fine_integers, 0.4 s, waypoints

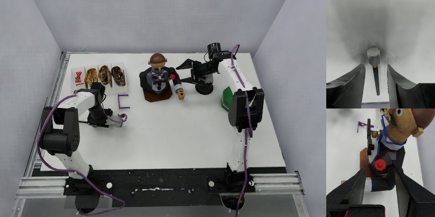R 465 -97 182, 19 72 -66, 93 9 37, 53. L 295 312 16, -1 -2 -100, -99 14 1, 33. Camera -170 17 962, 50 -3 -87, -2 -100 3
46541,-9654,18167,-15949,-20632,-10806,5277,29485,31215,1550,20406,-23587,185,3292

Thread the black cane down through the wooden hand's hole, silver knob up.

46554,-9647,18188,-15950,-20629,-10802,5260,29439,31215,1309,20403,-23583,191,0
